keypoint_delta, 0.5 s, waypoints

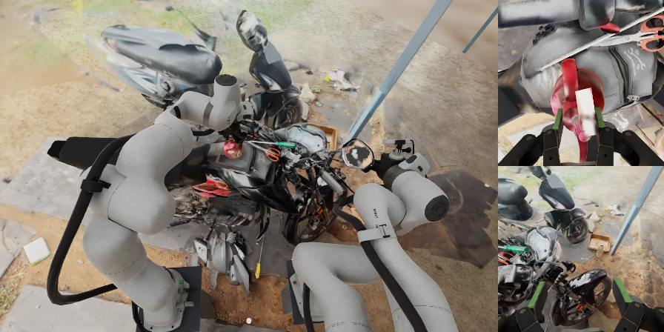R 441 796 521, -6 56 83, 100 1 7, 91. L -71 912 665, 0 100 2, 88 1 -48, 46. Camera 1981, 0 86 51, 100 0 0

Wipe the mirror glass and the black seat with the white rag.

L500503499530500478469501511
